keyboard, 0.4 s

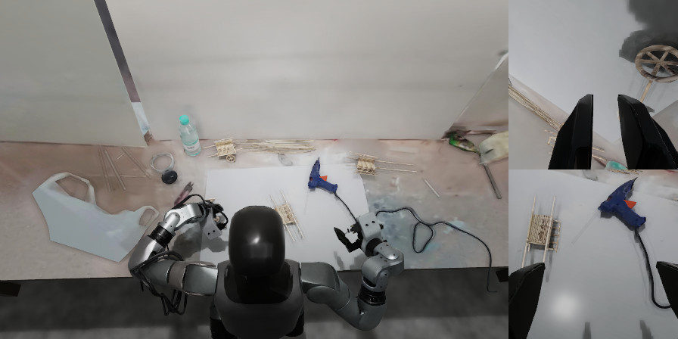R 300 878 289, -33 58 74, 92 2 40, 82. L -107 1002 380, 36 85 38, -85 47 -25, 18. Camera 1069, 2 88 47, 100 -2 0

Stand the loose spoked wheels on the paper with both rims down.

L> a11 f2 s1 z11
